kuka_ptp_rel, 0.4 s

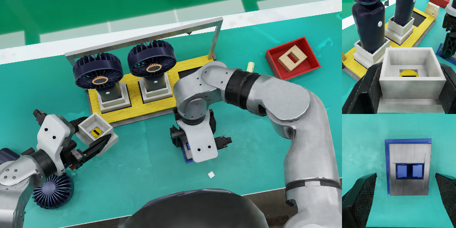R joints -82 -28 95 30 -6 -50 63, 209 -55 24, -32 -1 -95, -10 99 2, 63. L joints 4 56 8 -27 -45 35 -42, 248 132 123, 49 -74 -46, -77 -61 16, 49. Camera 98 16 731, 24 -4 -97, -17 -99 0

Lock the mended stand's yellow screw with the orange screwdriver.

R: PTP_REL {A1 -1.62, A2 -8.71, A3 -1.36, A4 -5.80, A5 9.83, A6 7.01, A7 2.70}
R: GRIP(64.5)
L: GRIP(8.0)
